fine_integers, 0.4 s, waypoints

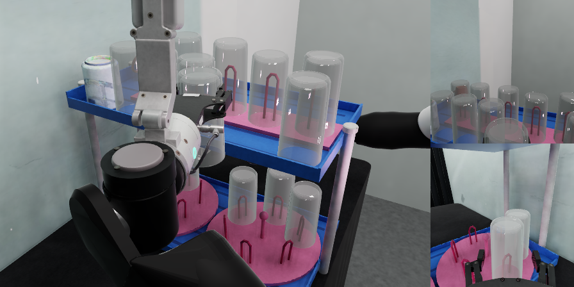R 621 -157 138, 65 76 1, 76 -65 0, 71. L 440 162 433, 36 -93 -1, -93 -36 1, 52. Camera 165 589 631, 44 -75 -49, -86 -50 0
62097,-15743,13790,-16985,-7852,-17072,7067,43962,16199,43312,14925,-10057,14606,5242

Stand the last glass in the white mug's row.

62070,-15790,13847,-16956,-7945,-16961,7136,42725,10754,45983,14685,-10272,14648,4154
